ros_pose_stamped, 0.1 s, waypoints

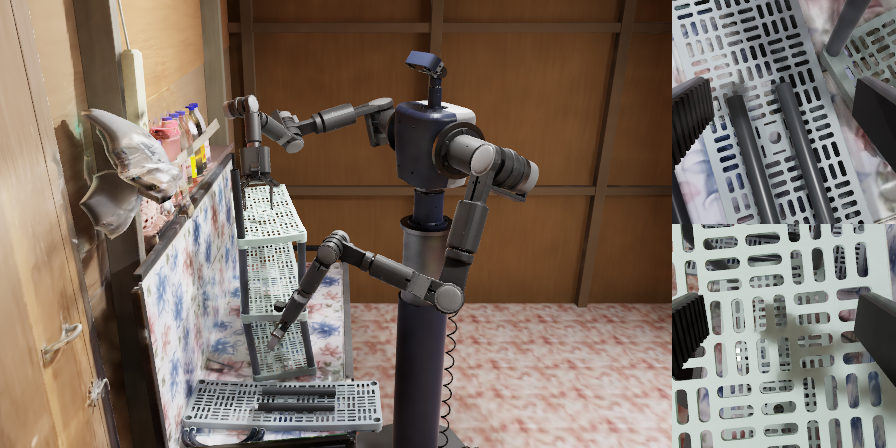R 582 -7 519, 7 45 -89, 97 -24 -4, 73. L 609 259 221, 36 -33 -87, -62 -79 5, 71. Camera 943 1676 1097, -32 -88 -34, -94 34 0
right_pose: {position: {x: 0.5819, y: -0.0074, z: 0.5192}, orientation: {x: -0.768, y: -0.595, z: -0.173, w: 0.162}}
right_gripper: {position: 0.0728}
left_pose: {position: {x: 0.6085, y: 0.2592, z: 0.2208}, orientation: {x: 0.917, y: -0.310, z: 0.229, w: 0.104}}
left_gripper: {position: 0.0715}

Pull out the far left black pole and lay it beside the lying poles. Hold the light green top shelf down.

right_pose: {position: {x: 0.5821, y: -0.0076, z: 0.5213}, orientation: {x: -0.767, y: -0.596, z: -0.174, w: 0.162}}
right_gripper: {position: 0.0748}
left_pose: {position: {x: 0.6641, y: 0.2500, z: 0.3846}, orientation: {x: 0.769, y: -0.407, z: 0.422, w: 0.254}}
left_gripper: {position: 0.0747}
